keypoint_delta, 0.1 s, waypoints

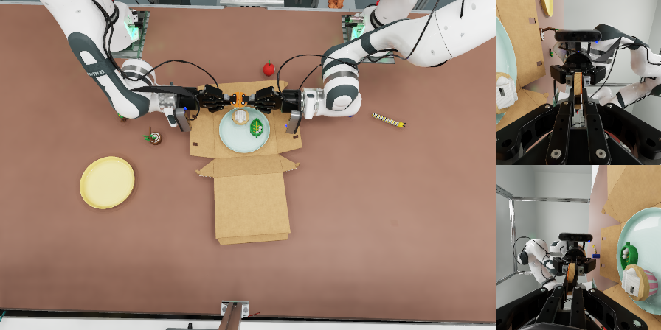R -50 776 480, 100 0 -3, 0 100 -1, 10. L -6 775 479, -100 0 3, 0 -100 -1, 13. Camera 927, 0 95 32, 100 0 0

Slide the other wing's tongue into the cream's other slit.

R500501500500508500500488500 L499501501499513499499486499
